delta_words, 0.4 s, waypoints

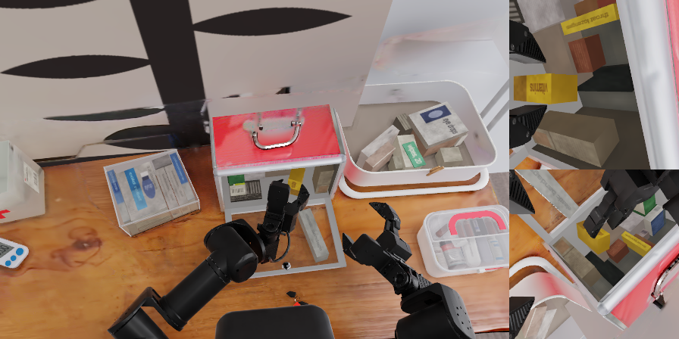R 245 1041 405, -25 59 77, 62 -51 60, 94. L 90 1135 538, 24 55 80, 96 0 -28, 51. Camera 1231, -1 89 46, 100 1 0

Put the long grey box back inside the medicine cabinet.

R left 33 down 17 near 3 tipaway 5 ccw 21 tipright 27 close 10 L left 34 up 31 near 79 ccw 8 tipright 17 open 1
